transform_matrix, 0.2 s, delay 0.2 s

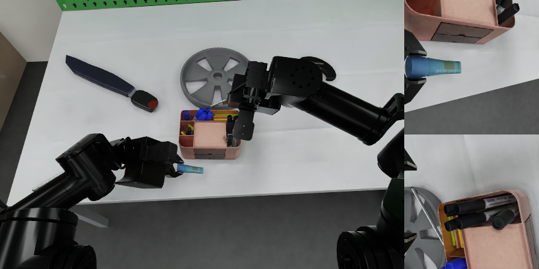R 452 -112 166, 38 -1 -92, 22 97 8, 74. L 283 95 97, 5 -60 -80, -98 11 -15, 26. Camera -1 -1 857, 46 2 -89, -3 -100 -4
right matrix: -0.898 0.220 0.380 0.452 0.233 0.972 -0.012 -0.112 -0.372 0.078 -0.925 0.166; gripper: 0.074
left matrix: -0.179 -0.982 0.050 0.283 -0.794 0.114 -0.597 0.095 0.581 -0.147 -0.801 0.097; gripper: 0.026

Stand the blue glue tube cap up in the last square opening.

right matrix: -0.799 0.525 0.295 0.492 0.521 0.848 -0.097 -0.105 -0.301 0.076 -0.951 0.157; gripper: 0.075
left matrix: -0.608 -0.780 0.149 0.309 -0.763 0.521 -0.384 0.088 0.222 -0.347 -0.911 0.151; gripper: 0.000
